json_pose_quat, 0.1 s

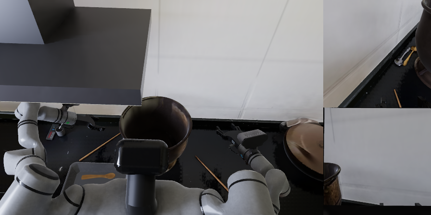R 427 -325 196, 92 26 -28, 27 -96 -2, 66. L 489 257 127, 43 -58 -70, -80 -60 0, 66. Camera -202 -34 930, 71 -1 -70, 2 -100 3
{"right": {"position": [0.427, -0.325, 0.196], "rotation": [0.090, -0.793, -0.101, -0.594], "gripper": 0.066}, "left": {"position": [0.489, 0.257, 0.127], "rotation": [0.177, 0.823, -0.414, 0.347], "gripper": 0.066}}

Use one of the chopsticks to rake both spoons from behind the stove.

{"right": {"gripper": 0.064}, "left": {"position": [0.489, 0.256, 0.128], "rotation": [0.177, 0.822, -0.414, 0.347]}}
